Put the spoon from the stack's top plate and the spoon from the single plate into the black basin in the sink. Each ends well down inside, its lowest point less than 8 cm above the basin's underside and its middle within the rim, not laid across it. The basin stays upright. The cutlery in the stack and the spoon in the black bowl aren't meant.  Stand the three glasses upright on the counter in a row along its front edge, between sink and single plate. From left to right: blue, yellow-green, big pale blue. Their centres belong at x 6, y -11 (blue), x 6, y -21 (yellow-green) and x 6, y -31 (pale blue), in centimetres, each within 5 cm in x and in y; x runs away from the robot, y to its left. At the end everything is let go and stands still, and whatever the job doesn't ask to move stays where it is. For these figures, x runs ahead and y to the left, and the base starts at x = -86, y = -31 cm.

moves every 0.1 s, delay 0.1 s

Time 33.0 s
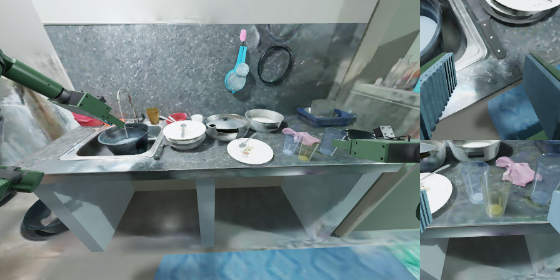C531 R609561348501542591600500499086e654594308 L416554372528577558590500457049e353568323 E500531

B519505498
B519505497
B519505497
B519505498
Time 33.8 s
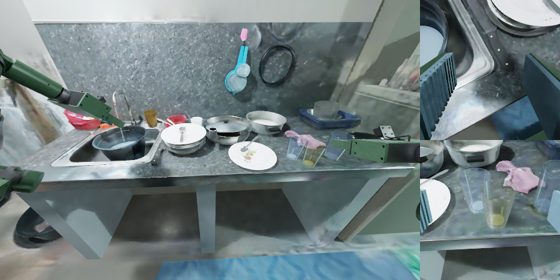C531 R607561349502542591600500497086e651594309 L414554375528577558590500456049e350568327 E500531

B518505498
B518505498
B518505498
B519505497
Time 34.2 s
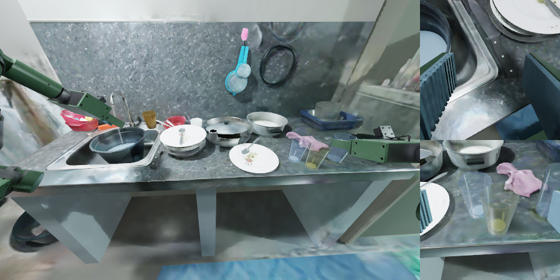C531 R607565343501542591600500498086e651598304 L413558368528577558590500457049e351572319 E500531

B519505497
B519505497
B519505498
B519506498
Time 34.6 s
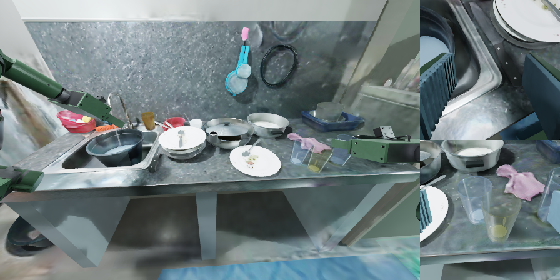C532 R607559346501542591600500499086e651592306 L413552370527577558591500457049e351566320 E500531

B519506498
B519506498
B519505498
B519505497
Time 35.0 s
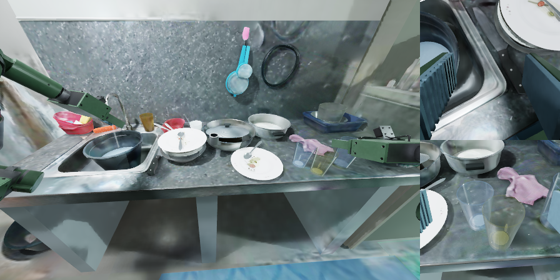C532 R608565347501542591600500499086e653598307 L415558370527577558591500458049e352572320 E500531

B514504498
B509503499
hold
hold
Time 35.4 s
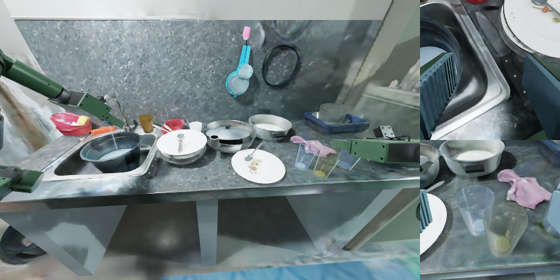C531 R608560347500542591600500499086e653593308 L415553370527577558591500458049e353567320 E500531

hold
hold
L506499503499501499500e504500503
L522501514498502496500e516503510
L545503527498505493500e532506518
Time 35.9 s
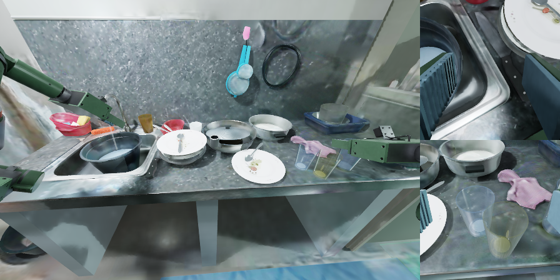C531 R608560347500542591600500499086e653593308 L417553371528577557591498458049e355568321 E500531

L567506537497507491500e547509524
L587510543495508491500e562509527
L603515543495509491500e575509526
L617519538496510492500e583509521
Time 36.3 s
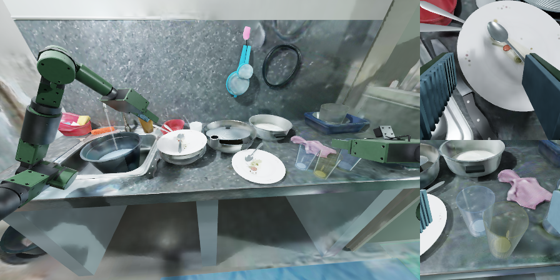C531 R609560347500542591600500499086e653593308 L447557387543575550585485450049e376571330 E500531

L624524530497510494500e589507515
L628527520498510496500e591505507
L626528508499510498500e589501499
L617527496501509500500e582499492
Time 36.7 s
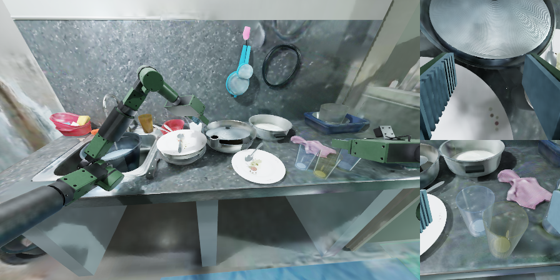C531 R609560347500542591600500499086e653593308 L498568400555573540576477439049e411574335 E500531

L604524488502508501500e572498487
L586520484503507501500e559497485
L564514484503506501500e543497487
L537507489502504501500e525497491
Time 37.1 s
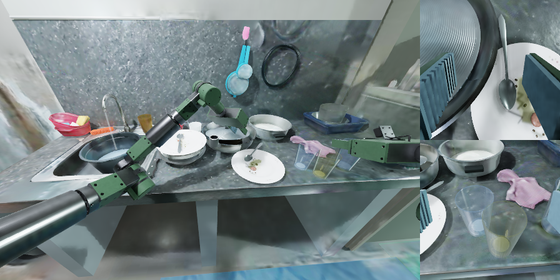C531 R609560347500542591600500499086e653593308 L538577396558573536569480430049e439573331 E500531

L514502495e510499496
L503499498
hold
hold
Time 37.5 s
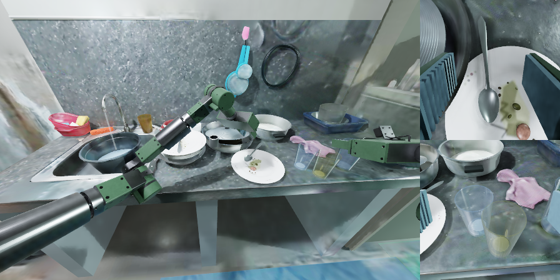C531 R609560347500542591600500499086e653593308 L544579393559573536567481428049e445572329 E500531

hold
L504504497501500501500e502500499
L514514489504501505500e506500498
L524526480507502509500e511500496
L528530474509503511500e513500495
L525528475508504510500e512500495
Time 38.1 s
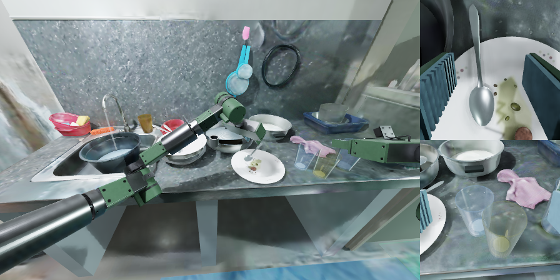C531 R609560347500542591600500499086e653593308 L550586388552575540567493426049e447573328 E500531

L517519482506503506500e508501496
L507508492502501502500e503501498
L501501499
hold
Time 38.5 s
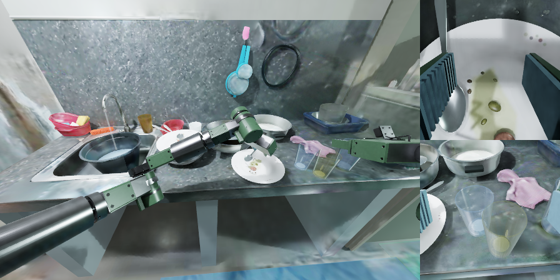C531 R609560347500542591600500499086e653593308 L556593382548576544565503424049e450573327 E500531

hold
hold
L499506509500497501500e503499499
L494521529500490502500e509497496
L489531542500485504500e513496494
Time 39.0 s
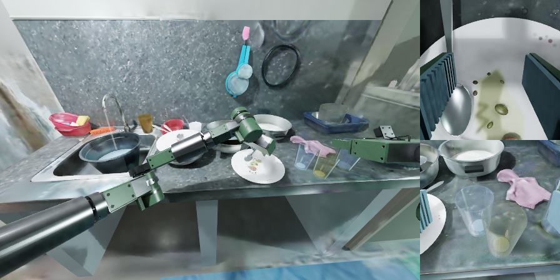C531 R609560347500542591600500499086e653593308 L555596386545577545568503427049e451573326 E500531

L489526534501488504500e512496495
L496510514501495501500e505498498
L500501503
hold
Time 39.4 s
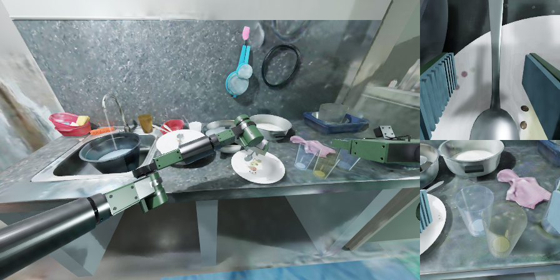C531 R609560347500542591600500499086e653593308 L552604397536578551577506436049e454572325 E500531

hold
hold
L500501499500500500480
L500503499500500500480
L500503499500500500492
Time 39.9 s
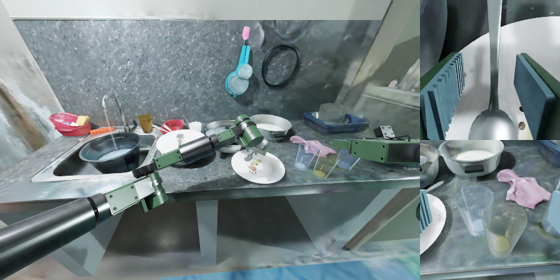C531 R609560347500542591600500499086e653593308 L552604396537578551577506436034e454573325 E500531

L500503499e507511494
L500503499e507511494
L501505498
L500500500
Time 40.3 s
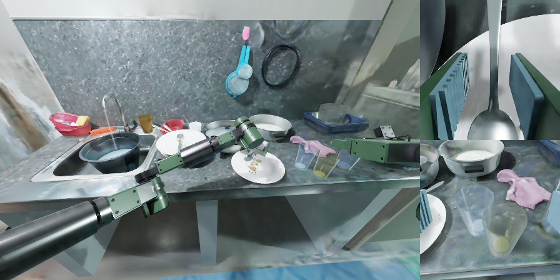C531 R609560347500542591600500499086e653593308 L552605396537577552577507436030e455576324 E500531

L500500500
hold
hold
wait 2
L501501499500500500471
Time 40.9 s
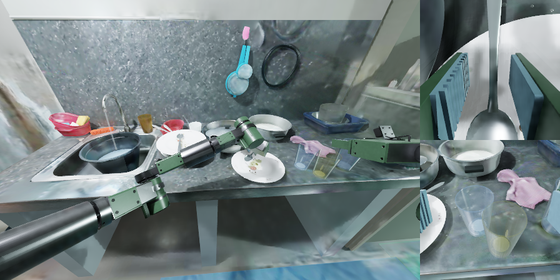C531 R609560347500542591600500499086e653593308 L553605396537577552577506436029e455576324 E500531

L502502498500500500471
L502502498500500500486
L500501499500500500492
L500500500500500500492
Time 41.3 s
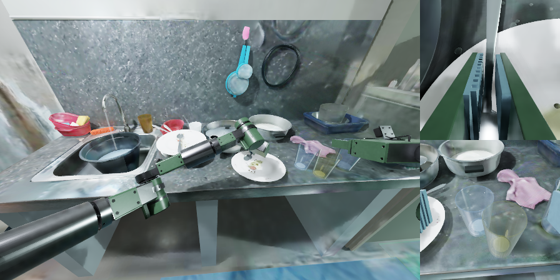C531 R609560347500542591600500499086e653593308 L553605396537577552577507436009e455576323 E500531

L500500500500500500492
L500479498500499497492
L499458497500498494492
L500453487500497492492
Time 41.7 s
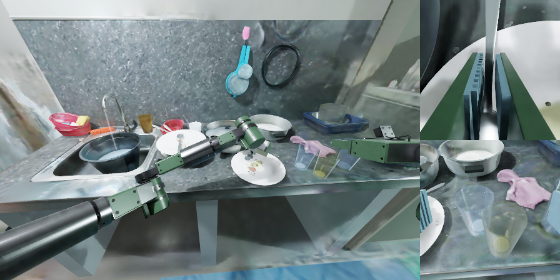C531 R609560347500542591600500499086e653593308 L553601395538576552577504437009e455576324 E500531

L500456477500497491492e498505500
L501458473500497490492e500508499
L502459471500497490492
L502459471500497491492
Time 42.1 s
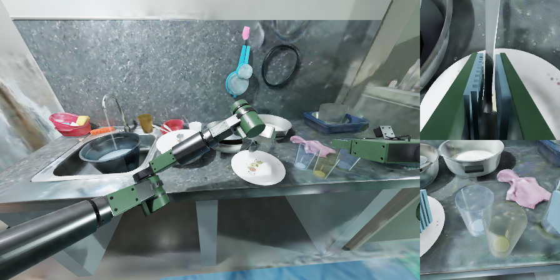C531 R609560347500542591600500499086e653593308 L553582385546571554580493441009e454576324 E500531

L502459472500497491492
L502476484500498494492
L501493496
hold
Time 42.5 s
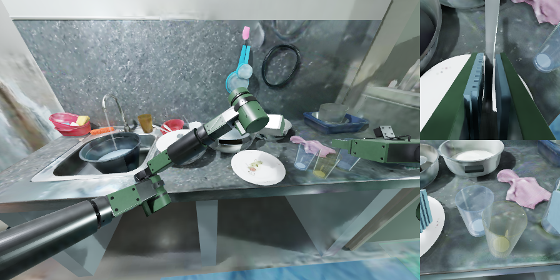C531 R609560347500542591600500499086e653593308 L555570376551566555581484443009e455575324 E500531

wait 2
L494497505501499500492e498500501
L476491521502496501492e493502503
L450485541503491502492e487504506
L423481557504486502492e480507508
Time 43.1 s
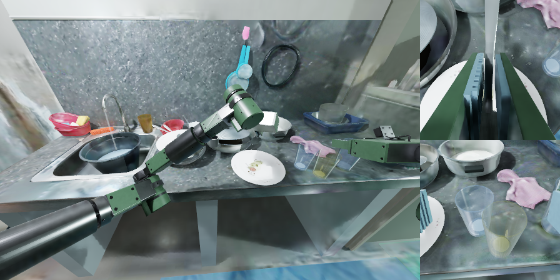C531 R609560347500542591600500499086e653593308 L547568382548565558584486447009e453576325 E500531

L396480566504482503492e474509509
L371484567502478504492e471509510
L350490559499474505492e468510509
L336499545496472505492e466510509
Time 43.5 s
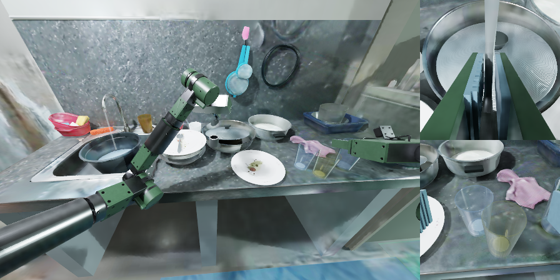C531 R609560347500542591600500499086e653593308 L500560409526565572596493472009e442580328 E500531

L329508526493472505492e465510507
L330516504490472503492e465510506
L341523484488473501492e467509504
L360527469487475499492e470508503
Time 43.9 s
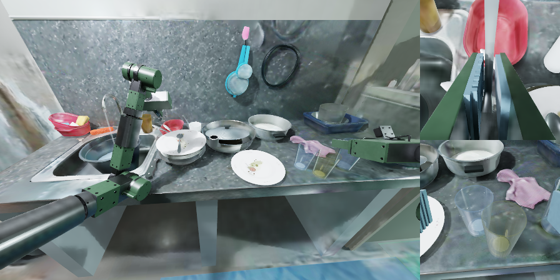C531 R609560347500542591600500499086e653593308 L430564417492574567599499513009e428584331 E500531

L384529460487478498492e473507501
L411526459489482497492e478506501
L439521466491487497492e484504500
L466512479494493498492e490502500
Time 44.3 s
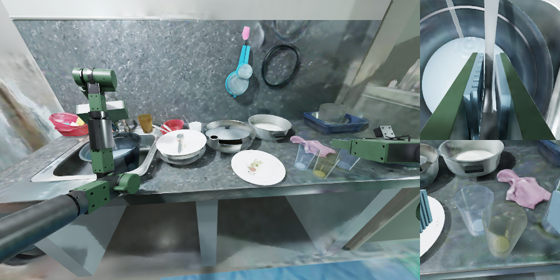C531 R608560347500542591600500499086e653593308 L385576401478585548591500541009e418587331 E500531

L487504492498497499492e496500500
L498500498
hold
hold
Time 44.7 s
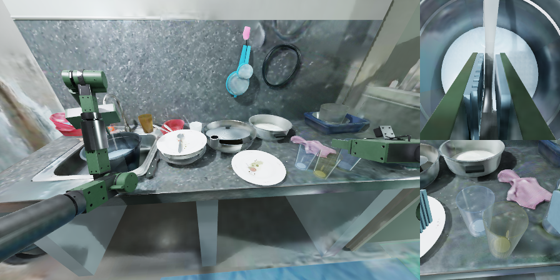C531 R609560347500542591600500499086e653593308 L379578397477587545589501545009e416588331 E500531

hold
L499504502e503501499
L497514505500499498492e514502497
L495528507500499495492e526504495
L496544507498499495492e536505491
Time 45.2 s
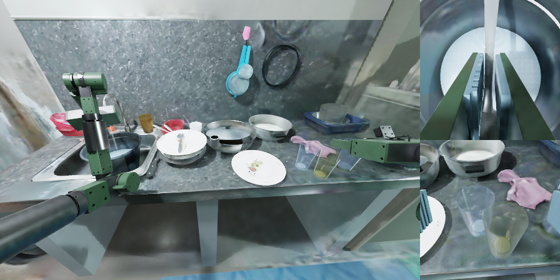C531 R609560347500542591600500499086e653593308 L377582398478587545589499546009e420588331 E500531

L499557503496499496492e542506488
L504565498493500497492e543505486
L509565493492501498492e540502486
L511555491493502499492e532501487
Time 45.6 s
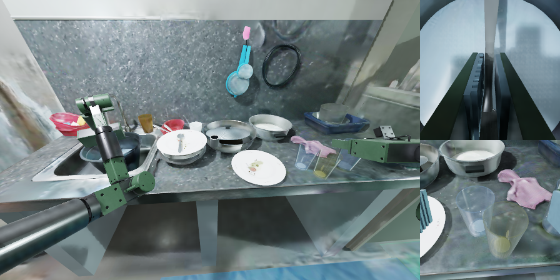C531 R609560347500542591600500499086e653593308 L377606399482591538588498547009e435591326 E500531

L508535493495501499492e519500492
L504513497e507499497
hold
hold
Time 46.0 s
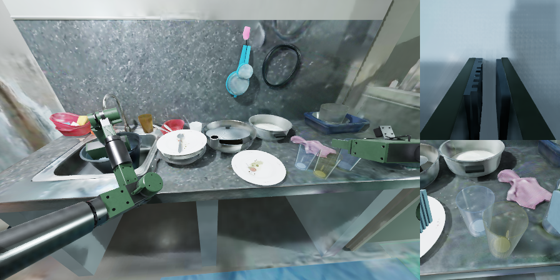C531 R609560347500542591600500499086e653593308 L379619396484593532589500546009e443592323 E500531

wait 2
L500501500
L500503500
L500504500e488515499
L500502500e484519499
L498505499
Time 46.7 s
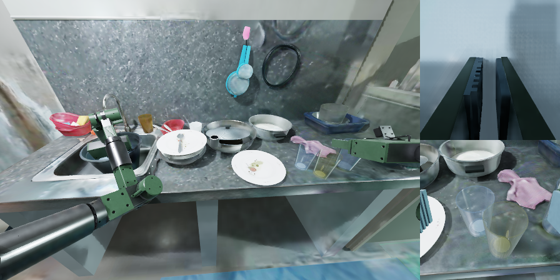C531 R609560347500542591600500499086e653593308 L380619397484593533589499545009e442594322 E500531

L499504500
L500504500e487513498
L500503500e483516498
L498505499
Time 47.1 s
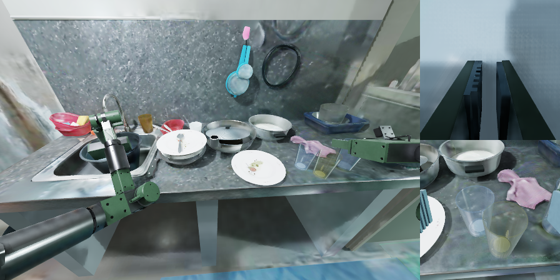C531 R609560347500542591600500499086e653593308 L380621397484593533589500546009e438599322 E500531

L499504500
L500504500
L500503500e487511498
Le486510499
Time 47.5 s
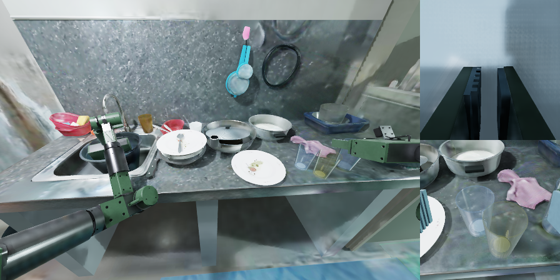C531 R609560347500542591600500499086e653593308 L380622397484593533589500546009e435602321 E500531

hold
hold
hold
hold
L500499500500500500540
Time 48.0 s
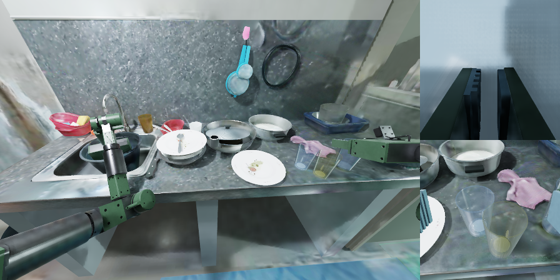C531 R609560347500542591600500499086e653593308 L380623397483593533589500546009e433604321 E500531

L500499500500500500540
L500500500500500500528
L500500500500500500508
hold
